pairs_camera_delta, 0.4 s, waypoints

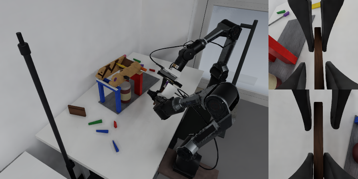R 150 2 1011, -52 83 22, -85 -53 -2, 9. L 130 30 967, 6 -23 97, 85 53 7, 21. Camera 775, 0 -78 -63

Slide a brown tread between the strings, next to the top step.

R: position x=+0 y=+0 z=+0 rotation rx=+0.0 ry=+0.0 rz=+0.0 grip=-9 | L: position x=+2 y=+8 z=-4 rotation rx=-1.1 ry=+0.6 rz=-0.7 grip=+1
